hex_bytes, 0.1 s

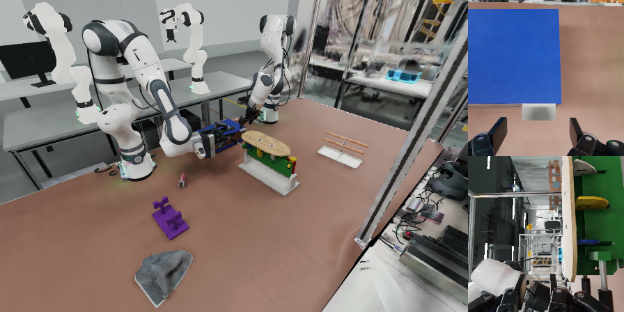R -8 525 963, 88 -2 47, 2 100 0, 29. L 75 635 1244, -28 91 32, 76 0 66, 72. Camera 775, 0 58 82, 100 0 0

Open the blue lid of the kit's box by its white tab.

80681580C800800800A5B800800800800800800260
